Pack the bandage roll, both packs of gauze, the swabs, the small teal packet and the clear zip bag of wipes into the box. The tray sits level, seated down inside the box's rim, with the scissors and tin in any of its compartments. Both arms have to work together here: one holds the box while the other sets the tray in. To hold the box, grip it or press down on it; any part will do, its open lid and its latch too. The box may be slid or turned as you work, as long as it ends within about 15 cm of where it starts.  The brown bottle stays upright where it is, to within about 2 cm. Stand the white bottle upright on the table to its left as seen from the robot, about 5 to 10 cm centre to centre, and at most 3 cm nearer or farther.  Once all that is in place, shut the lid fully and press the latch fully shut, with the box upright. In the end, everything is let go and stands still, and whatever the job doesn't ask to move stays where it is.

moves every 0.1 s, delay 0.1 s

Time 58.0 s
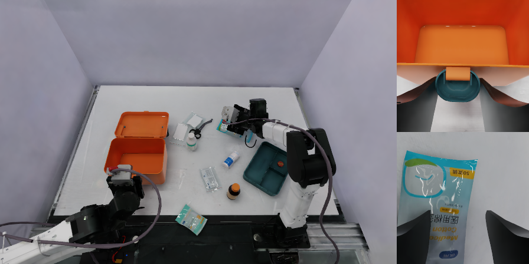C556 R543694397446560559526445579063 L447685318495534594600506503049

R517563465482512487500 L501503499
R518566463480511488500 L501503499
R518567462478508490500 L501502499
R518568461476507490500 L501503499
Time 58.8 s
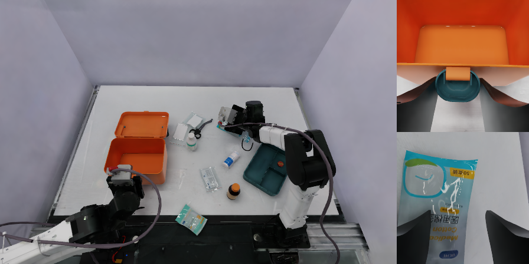C556 R543693398452558566530440574062 L447685318495534594600506503049

R517568460475505491500 L501502499
R517568460475505491500 L501502499
R517568460475504491500 L501502499
R517568460475504491500 L501502499
R516568459475504491500 L501502499
R500500500500500500500 L501502499
L501502499
R501506498 L501502499
R501507497 L501502499
R501507497 L501503499
R501507496 L501502499
R501507496 L501502499
R501507496 L501503499
R501507496497500499500 L501502499
R501507496 L501502499
R503508499492501505500 L501502499
R506509501487502510500 L501502499
R508509504482503516500 L501503499
R510509505479504521500 L501502499
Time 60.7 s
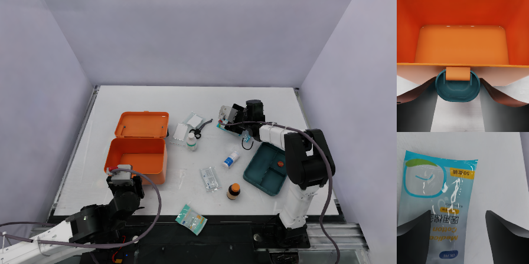C556 R544693400451559564534445577063 L447685318495534594600506503049

R510508505477504524500 L501502499
R508506504477504525500 L501502499
R507505503479503526500 L501502499
R505503502481503527500 L501502499
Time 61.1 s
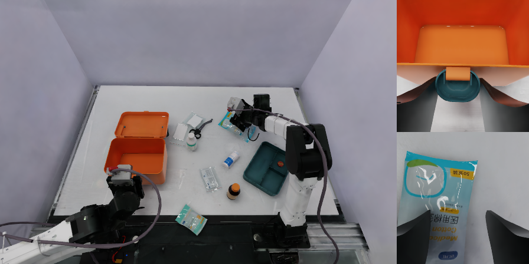C556 R548696404444561556546466582063 L447685318495534594600506503049

R503504500487502527500 L501503499
R501505500492502526500 L501502499
R500505499497502525500 L501503499
R500509500499502524500 L501503499
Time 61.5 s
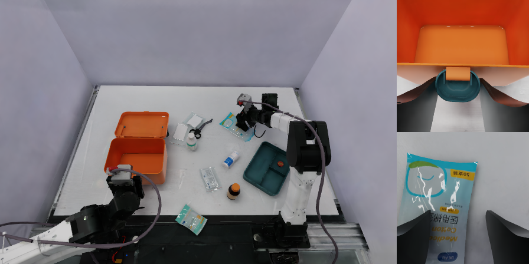C556 R552698405432553551555490583063 L447685318495534594600506503049

R501512500500502522500 L501502499
R502515500500502519500 L501502499
R502516499499502515500 L501502499
R503519499498503512500 L501502499
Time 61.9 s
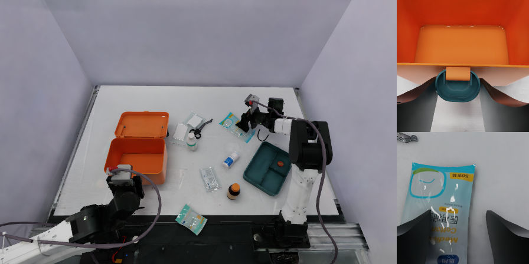C556 R553698406424538553557499582064 L447685318495534594600506503049

R504521498497503510500 L501503499
R505524497497504509500 L501502499
R507526496496504508500 L501502499
R507528496495504507500 L501502499
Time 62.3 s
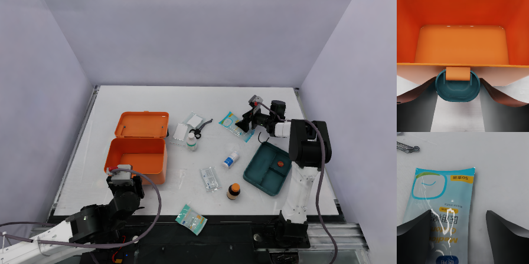C556 R554698406420526554557504582064 L447685318495534594600506503049

R507528495494504504500 L501502499
R507528495493504501500 L501503499
R508528494493505499500 L501502499
R507528494492504499500 L501502499
